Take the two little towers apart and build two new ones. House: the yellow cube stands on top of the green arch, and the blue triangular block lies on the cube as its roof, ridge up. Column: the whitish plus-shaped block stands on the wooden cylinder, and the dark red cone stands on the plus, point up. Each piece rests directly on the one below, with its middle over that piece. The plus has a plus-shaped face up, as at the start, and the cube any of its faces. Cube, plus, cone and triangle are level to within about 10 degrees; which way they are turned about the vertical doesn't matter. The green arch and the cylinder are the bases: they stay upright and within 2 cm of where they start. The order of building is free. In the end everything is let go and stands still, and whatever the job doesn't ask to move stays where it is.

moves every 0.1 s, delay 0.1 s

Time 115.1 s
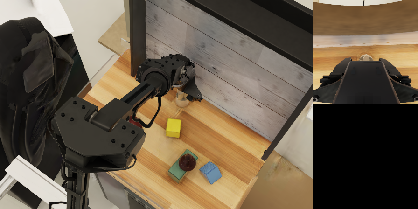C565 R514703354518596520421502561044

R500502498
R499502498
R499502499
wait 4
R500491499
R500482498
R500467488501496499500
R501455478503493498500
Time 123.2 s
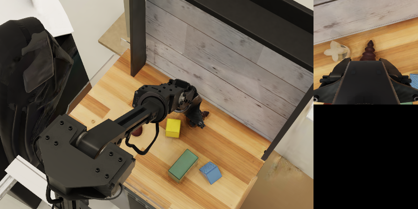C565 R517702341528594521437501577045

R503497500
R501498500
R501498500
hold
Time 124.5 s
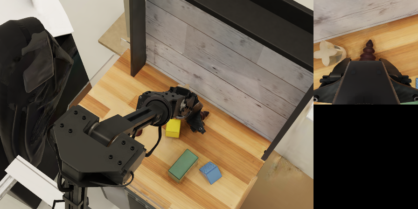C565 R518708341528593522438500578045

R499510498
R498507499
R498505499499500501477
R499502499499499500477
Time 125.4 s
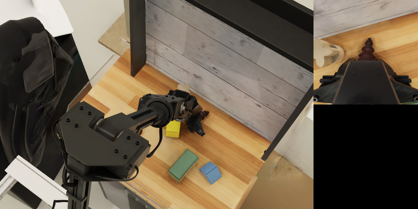C565 R518711341528594521438501578033

hold
R498502499
R499501500
hold
R499496500
R500491501
R502487499
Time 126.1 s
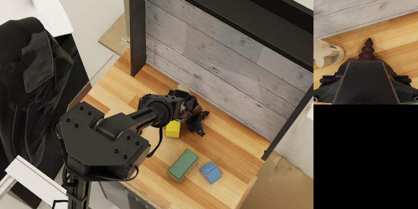C565 R518711340528594521438501579033

R502484497
R506486495501506499490
R509490491501512499490
R509495489501529499490
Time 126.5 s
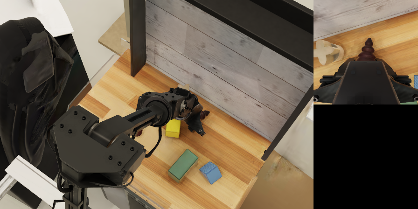C565 R518708339528594519441501581033

R508496490501543499490
R504497496500544499490
R502499502500545499490
R500504508500530498490
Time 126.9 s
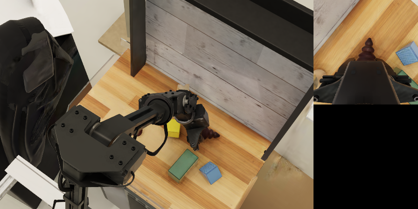C565 R521708333533594498502502600033

R499509508500516499490
R500506506501507499490
R501502505
R501499505
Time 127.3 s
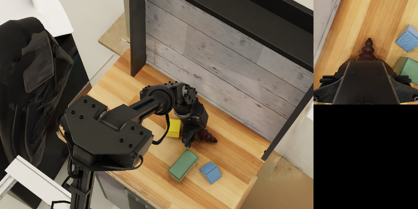C565 R520711334532594490525502597033

R500499504
R501499504500500500515
R500499504500500500515
R500500504501500500511
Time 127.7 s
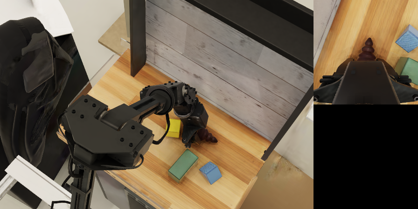C565 R520712334532594489525503597041

R501497505
R501497504
R500497503
R499499501
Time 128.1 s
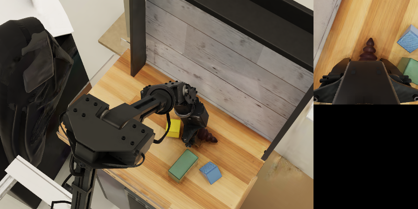C565 R521712334533594489525502597047

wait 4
R501500499501501504500
R502499499503503508500
R508498496507507518500
R512497491510510526500
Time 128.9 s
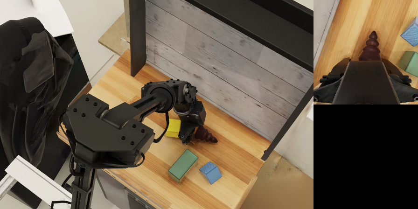C565 R519712336527596492525501597047

R519498486511514528500
R520499485511515528500
R516502486507511521500
R513503488504508513500
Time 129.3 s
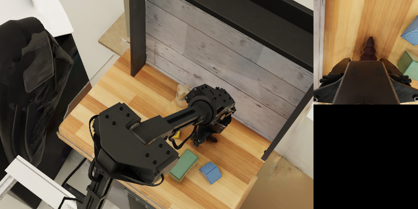C565 R522710335484598507537499593047

R508502493502505506500
R504502495500502502500
R503501496
R502501496
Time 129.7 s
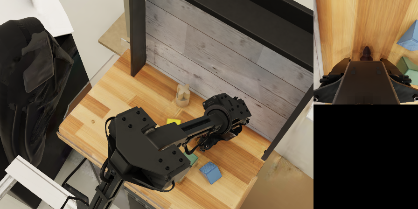C565 R524710333476597511541500591047

R502501497
R502501496
R502500497
R501500498
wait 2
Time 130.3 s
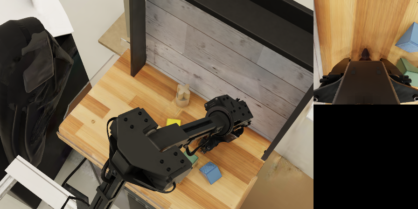C565 R524710333476596511542500591047

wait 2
R500502502500501500500
R501503502500503500500
R501504503
R501505503
R500503502500501499465
R501501502500501498465
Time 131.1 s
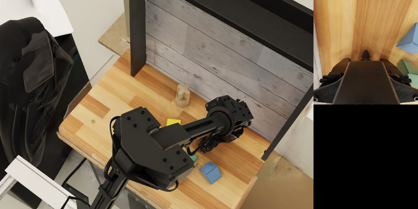C565 R524712333475596510542501591041

R501501502501501498479
R501500502501501499482
R500501501500501499482
R500501501500501499482
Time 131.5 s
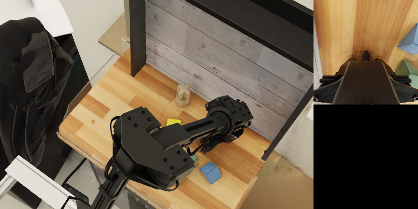C565 R524712333475596511543501590031

hold
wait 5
R500498500
R500496500
R500491500499498498490
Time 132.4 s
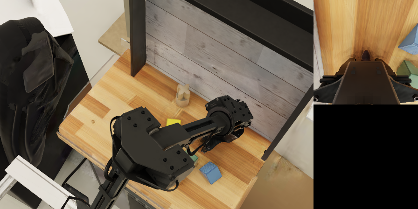C565 R525712333476596511544500590031

R500487499497497496490
R500480499494495492490
R499475499492493489490
R496471504490488482490
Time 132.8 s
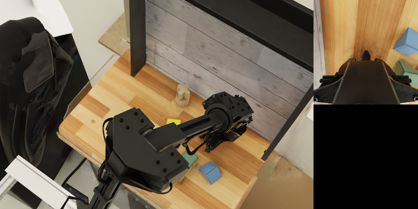C565 R527708332485599505543502590031

R494469507488486477490
R491470513488484470490
R487476515488481466490
R484482520491478464490
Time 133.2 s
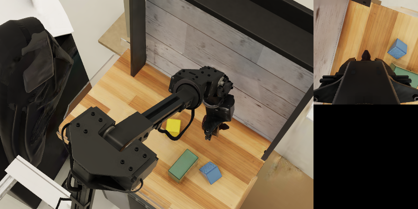C565 R528697333524596488529505595031

R482485523494478462490
R480491525496476462490
R478495527498474463490
R478499526501472464490
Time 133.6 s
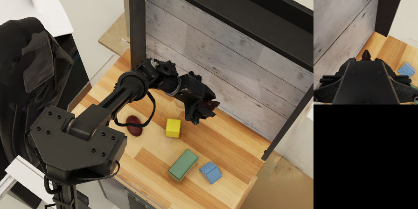C565 R524690341575566497504500600031

R479501524502471465490
R482504518503473470490
R485504515504475474490
R489505511503479480490
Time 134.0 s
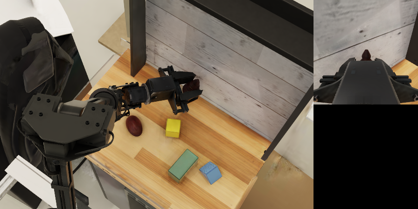C565 R519689351591523535465497594031

R492507508503483485490
R496506503502489490490
R498507500500494494490
R500504498500498497490
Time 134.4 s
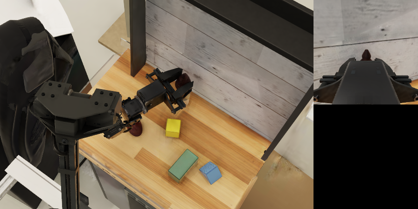C565 R515691355583504556444501583031

R502502497
R502499497
R502499498
R502499498
R502498497
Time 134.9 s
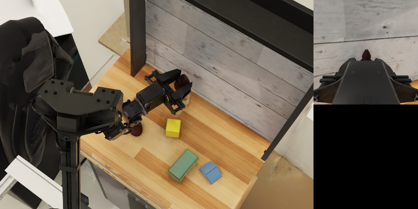C565 R514692355582503557443501582031

R501499498
hold
hold
hold
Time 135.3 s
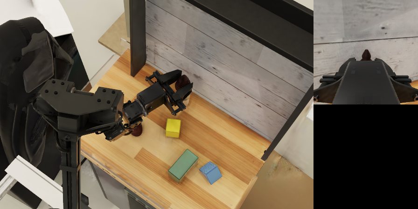C565 R515692355583502556444502582031

R502501500
R502503502
R501505502501500501490
R500505504
R500503503502500501514
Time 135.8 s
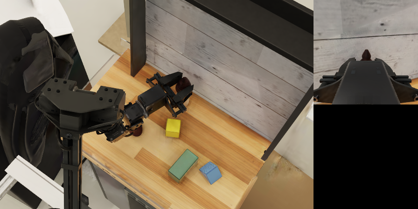C565 R515694354583503556444502583031

R500501502501500500514
R500501502500500500511
R500499503
R500498503
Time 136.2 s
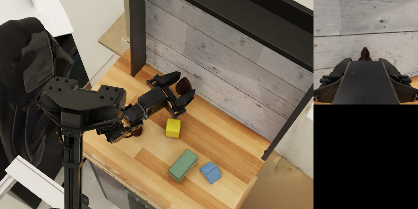C565 R515695354583504556444502583044

R500498503
R500499502
hold
hold
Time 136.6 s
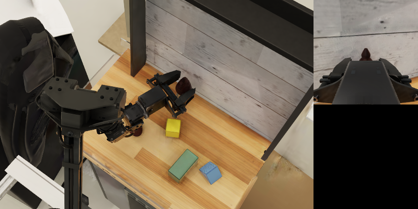C565 R515694354583503556444501583044

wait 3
R499500500
R498500499
R496500496
R493498496
R490498493499500500507
R488498491499500500507
R486498490494502500500
R486497489490505499500
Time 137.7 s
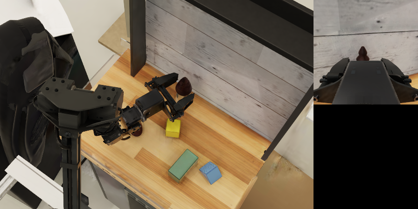C565 R514694351584504553447503584050

R486498489484507501500
R487501488480509503500
R488500489475510507500
R490501490470510511500
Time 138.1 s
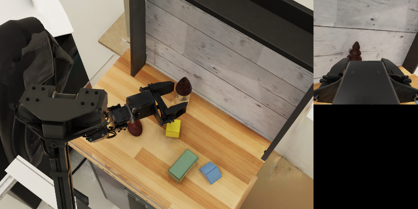C565 R511695345591517537459526588051

R493500492471508517500
R495499494471507522500
R498500494474503526500
R500502494477501529500
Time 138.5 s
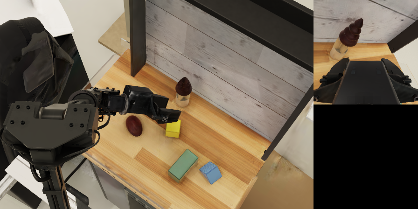C565 R507697340584553510456557569051

R506502492480499530500
R507504494484496532500
R507504494489493532500
R508505494493491531500
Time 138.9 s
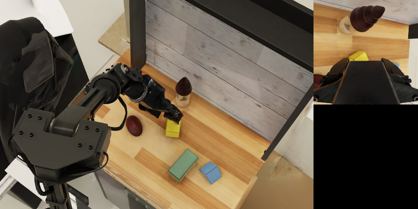C565 R506699338552585491426550545051

R508506495498489528500
R508507496501488525500
R507507497503489519500
R506507497504491515500
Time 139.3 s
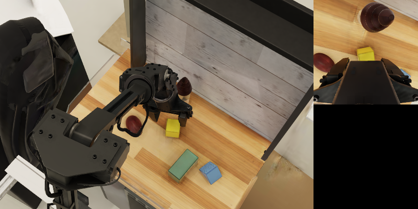C565 R507701337519598493406520526051

R504507498504493510500
R504505499504495507500
R502504500503497504500
R502503500502499502500
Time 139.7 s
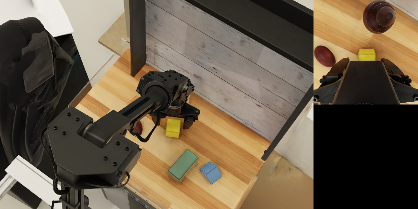C565 R508703336502600498401503513051

hold
hold
hold
hold
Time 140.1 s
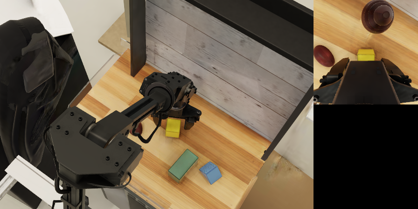C565 R509704336501600499401501512051

hold
hold
hold
R499507499500502500500
R499511498
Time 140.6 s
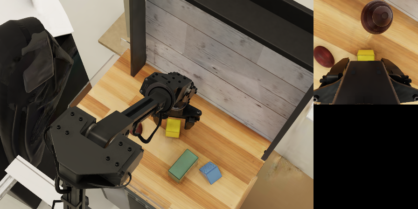C565 R509704337501600501401501512051

R499510497
R498509497499501501500
R498509497
R497510496
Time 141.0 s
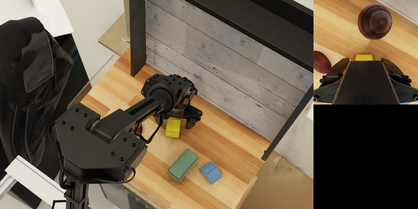C565 R510707338502600502401502513051

R497510495498502501500
R497509496
R497509497
R497507497
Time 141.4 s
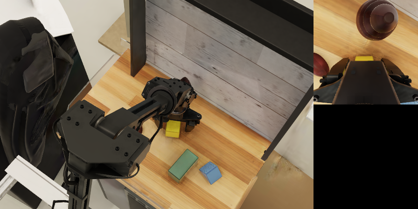C565 R510710337502600502401502514051

R497505496498500501463
R497503497498500501463
R498502498499501501477
R498501497499501501486
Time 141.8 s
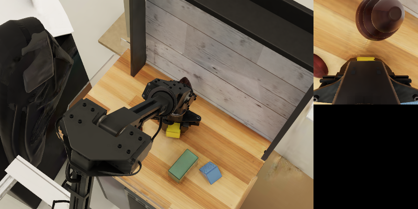C565 R510711337502600501401501514029

R497502498499500500486
R497502498499500500486
R499501498
R498501498
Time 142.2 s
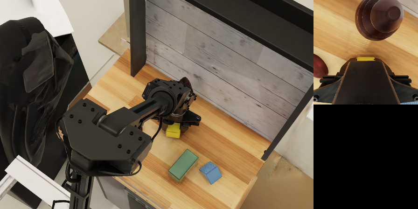C565 R509711337502600501401501514029

R498501498
R499501498
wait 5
R500492500
R500483500
R502468492500507500490
R506456485501514499490
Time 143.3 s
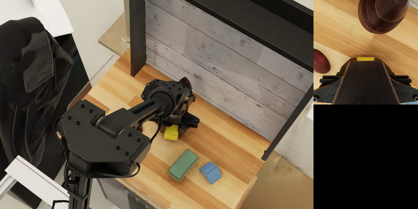C565 R508709335499600498401500516029

R511464472502523497490
R515477460503532497490
R514490460502529498490
R514496467502525498490
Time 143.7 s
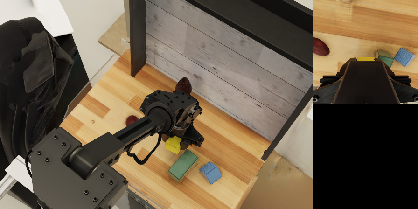C565 R510699323499600498412500548029

R510504482502515498490
R508509492501507498490
R505507499501502498490
R504504500
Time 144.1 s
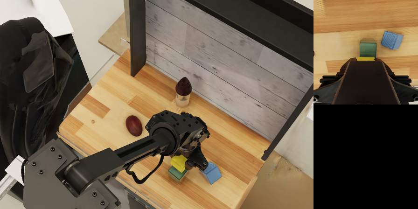C565 R513701316501600500422501563029

R504501501
R504498501
R504498501
R504498501
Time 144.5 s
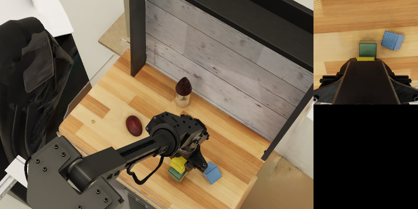C565 R513702315501600499423501563029

R504498501
R504498501
R503499501
R502499501
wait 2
R503500503
R505501505
R504502503
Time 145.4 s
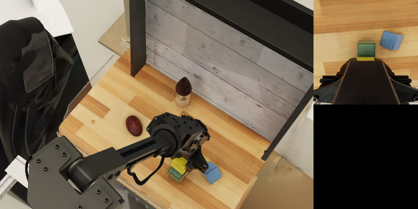C565 R513702315501600499423501563029

R503501503
R502502502501499500490
R502502502501499500524
R502500502501501500524
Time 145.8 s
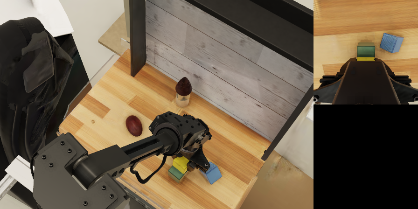C565 R514703316501600499423501564032

R501500501500500500517
hold
R500499502
R501499502
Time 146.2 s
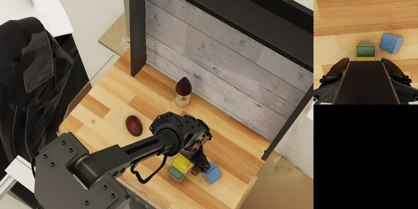C565 R514703316501600499423501564051

hold
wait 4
R500492500
R499483500
R500477499500497500500
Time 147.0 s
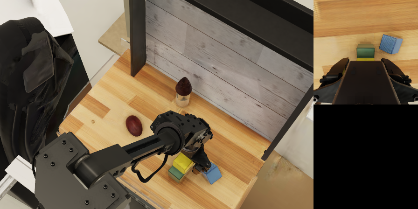C565 R514702316501600499423501564051

R502473500501494499500
R506482498501482499500
R510493496500471500500
R513498495499464501500
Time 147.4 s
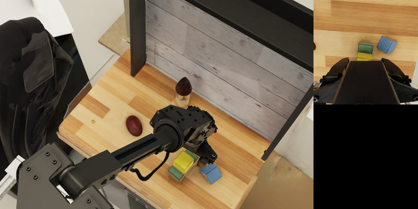C565 R515695316501600500414501552051

R514499494499459501500
R515501493499458501500
R515501493499458501500
R513501494498462501500
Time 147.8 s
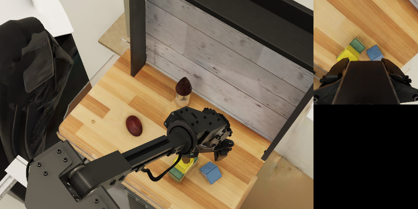C565 R522694315502600501400502492051

R512501494498465501500
R509502495499475501500
R505503496499485501500
R501518497499493501500
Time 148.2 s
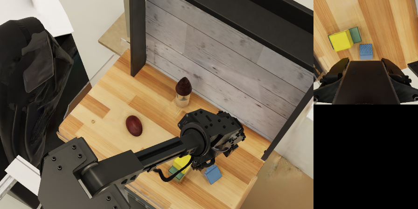C565 R527694314502600502419502442051

R499531498
R497532498
R494527496498500503500
R495515496
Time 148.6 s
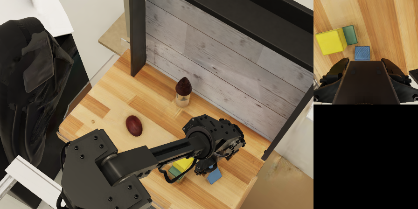C565 R529703315503600502421504439051

R496507497
R497503498
R497502498
R497502498
R497502498
R498501498
